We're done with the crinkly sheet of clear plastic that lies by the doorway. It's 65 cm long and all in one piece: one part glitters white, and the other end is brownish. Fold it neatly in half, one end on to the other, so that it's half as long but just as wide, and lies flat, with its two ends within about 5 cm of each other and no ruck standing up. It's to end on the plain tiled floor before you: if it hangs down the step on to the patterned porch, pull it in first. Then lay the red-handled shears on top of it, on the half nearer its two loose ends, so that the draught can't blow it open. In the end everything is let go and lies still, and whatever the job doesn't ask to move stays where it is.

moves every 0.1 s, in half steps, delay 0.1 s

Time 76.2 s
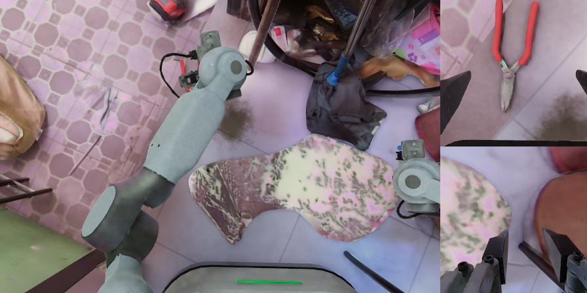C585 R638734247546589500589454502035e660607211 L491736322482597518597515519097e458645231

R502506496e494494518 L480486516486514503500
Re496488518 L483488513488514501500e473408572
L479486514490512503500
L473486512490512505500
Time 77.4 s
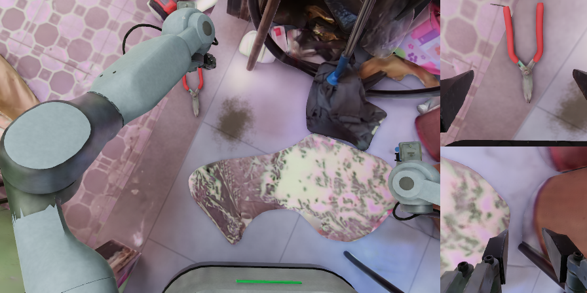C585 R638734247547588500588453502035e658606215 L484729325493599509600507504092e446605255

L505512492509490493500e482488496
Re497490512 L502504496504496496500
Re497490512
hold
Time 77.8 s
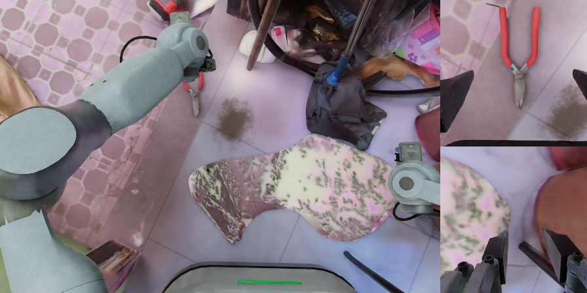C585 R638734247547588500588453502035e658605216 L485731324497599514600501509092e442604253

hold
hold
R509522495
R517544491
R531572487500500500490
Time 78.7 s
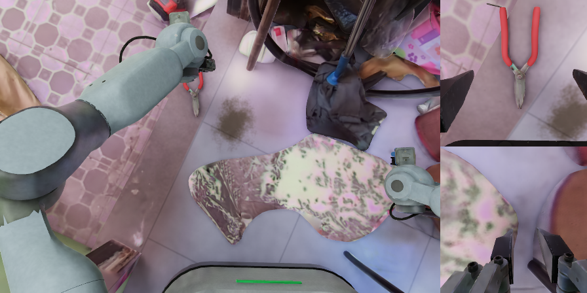C585 R645753245546589500589454501024e654612218 L485731324497599514600501509092e442604253

R519534492
R512522495
R509518495
R500514498500498500489
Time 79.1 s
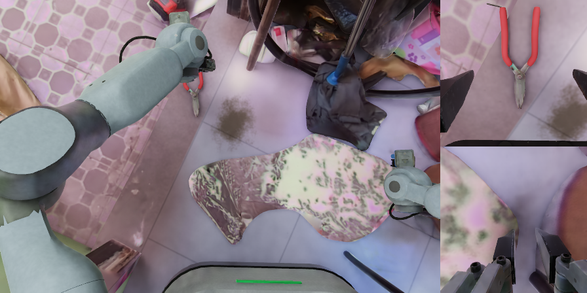C585 R648759243547588499588453501022e652616218 L485731324498599514600501509092e442604253

R494512499500498500489
R492510499500500500481
R496508500500500500486
R500504498500500500493
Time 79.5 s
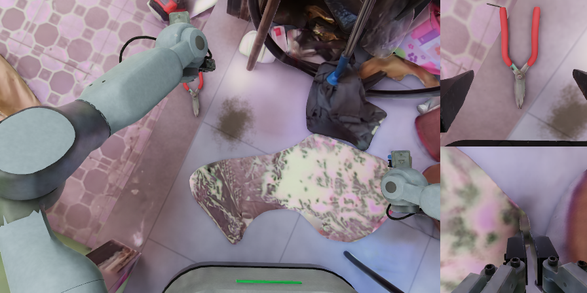C585 R647761243547588499588453501007e650617219 L485731324498599514600501509092e442604253

R500502500500500500494
R498500500500500500494
hold
R486476501
R474450500502500504494
R455418504501500510494
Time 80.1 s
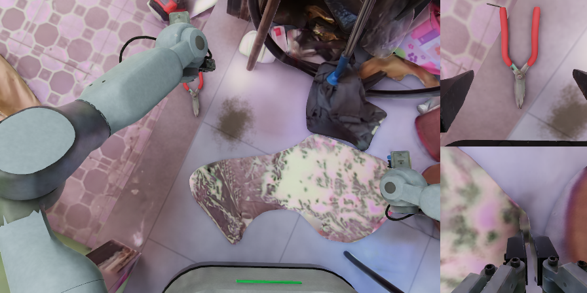C585 R646759243547588499588453501007e651616218 L485731324498599514600501509092e442604253

R446396503501500512494
R433384508501498516494
R429382506500498520494
R431380506502498522494e543438446
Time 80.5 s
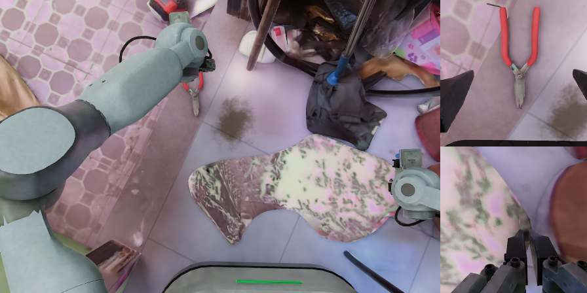C585 R636739243539592499592461501007e659604213 L485731324498599514600501509092e442604253

R429378506502498524494e539442441
R425382505501498528494
R423384509503498532494
R417390509503500538494
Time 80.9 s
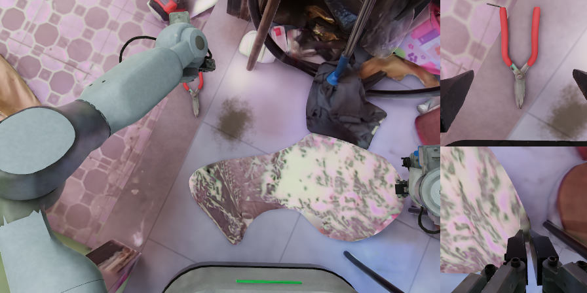C585 R621714242519598499598481501007e667592200 L485731324498599514600501509092e442604253

R411394508502500544494
R403406509504498547494
R401418509504498547494
R395434505502498548494
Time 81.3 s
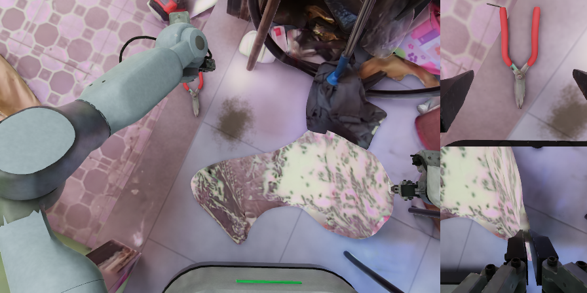C585 R603697243491600499600509501006e671585189 L485731324498599514600501509092e442604253

R397444505502500548494
R403458501502500544494
R406468500500500542495
R420482497499500536500
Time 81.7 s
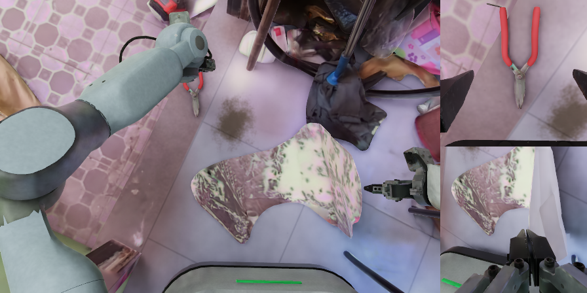C585 R581687244457591501591543501002e672583184 L485731324498599514600501509092e442604253

R436492500499500530500
R454498500500500522500
R466500497499500514500
R484502497499500506500
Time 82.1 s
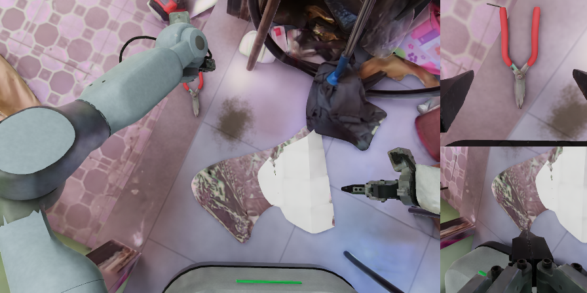C585 R568684244440580501580560501000e671584185 L485731324498599514600501509092e442604253

R494502497
hold
hold
hold
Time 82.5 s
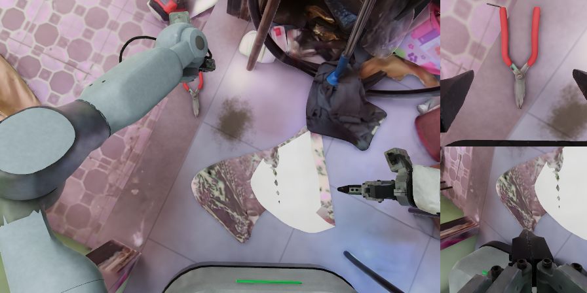C585 R567684244439579501579561502000e671585187 L485731324498599514600501509092e442604253

hold
R486522501499498492514
R472542503499498486506
R450566502500494478507
R442586503501494470500
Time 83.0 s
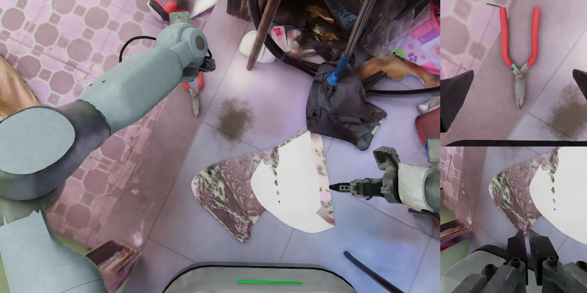C585 R564691245446584501584554502006e669588195 L485731324498599514600501509092e442604253

R432596502501492468507
R434602502499492466505
R434602502499494466509
R431602506499494466506
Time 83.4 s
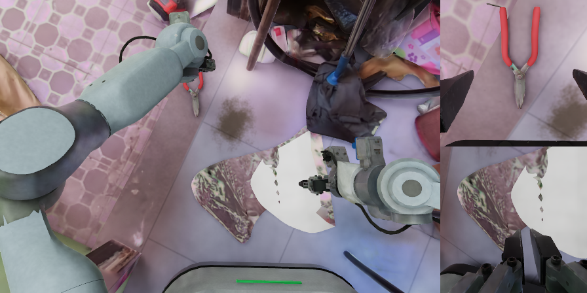C585 R550712247470595500595530507012e651603225 L485731324498599514600501509092e442604253

R429600504499496466510
R429600506501496466507
R432594502503496468510
R438590500503498468507
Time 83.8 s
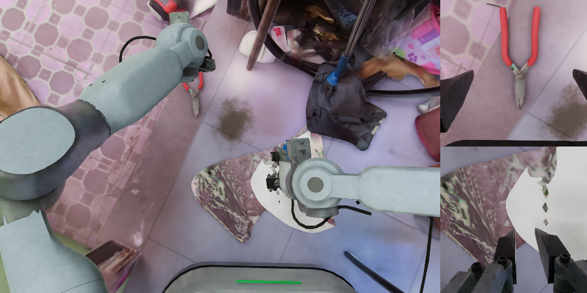C585 R535731248493600500599507510023e623619242 L485731324498599514600501509092e442604253

R454578500504498472500e375566511
R466568501504498476500e396556497
R484554501504500482500
R492540503505500486500
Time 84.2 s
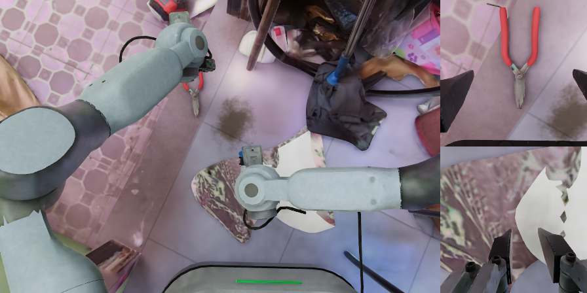C585 R527744248509600503599490512027e602629245 L485731324498599514600501509092e442604253

R504524504503500492500
R500508500
hold
hold
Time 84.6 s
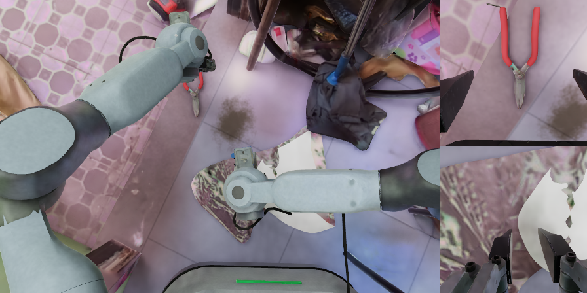C585 R527747248513599504598487511027e597632244 L485731324498599514600501509092e442604253

hold
R502512500
R504526500
R508540499
R510548499
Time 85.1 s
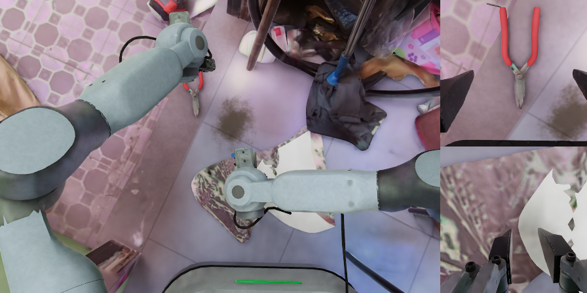C585 R527750248512599505599487511027e596633243 L485731324498599514600501509092e442604253

R510544499
R510540499e498530476
R506530501e500528474
R504522496
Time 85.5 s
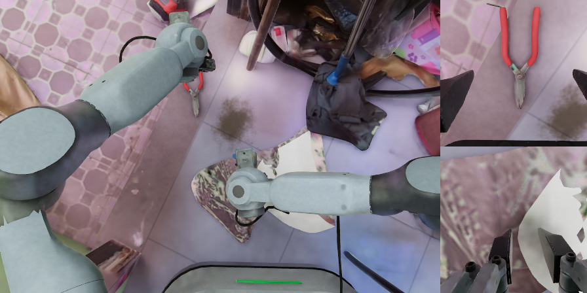C585 R529758248513599505598487512027e595637241 L485731324498599514600501509092e442604253

R502514500500502500490
R500512500500500500490
R496510500500500500484
R494506499500500500489e497516484
